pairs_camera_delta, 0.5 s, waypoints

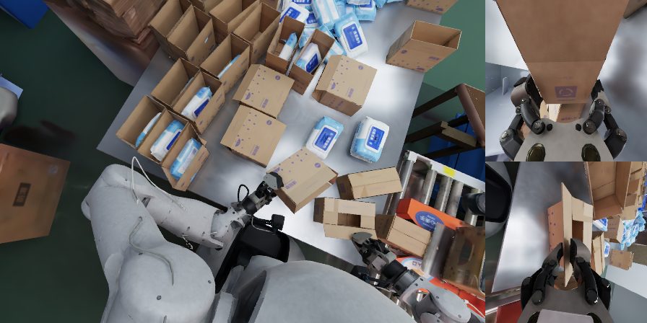R 361 242 711, -48 -50 72, 11 -85 -52, 12. L 122 78 752, 80 -55 26, 10 54 83, 98. Camera 858, 1 -19 -98

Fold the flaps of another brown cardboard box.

R: position x=+2 y=-21 z=-11 rotation rx=-25.0 ry=+0.6 rz=+1.5 grip=-1 | L: position x=-4 y=+8 z=+2 rotation rx=-17.3 ry=+10.4 rz=-2.9 grip=-10
